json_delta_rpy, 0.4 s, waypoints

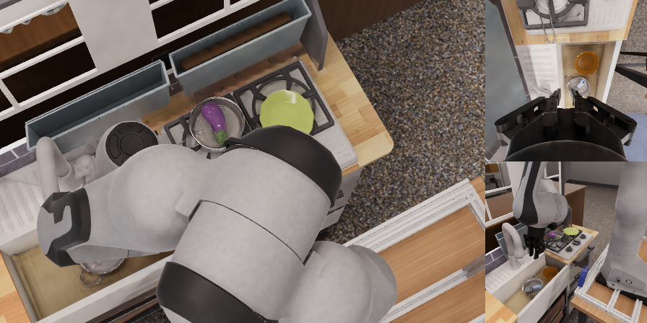R 348 156 64, 13 18 -98, -99 4 -13, 24. Camera -61 124 1433, 26 -13 -96, -46 -89 0

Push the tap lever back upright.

{"arm": {"position": {"x": 37.2, "y": 2.4, "z": 27.3}, "rotation": {"roll": 1.3, "pitch": -3.7, "yaw": -1.3}, "grip": 0.29}}
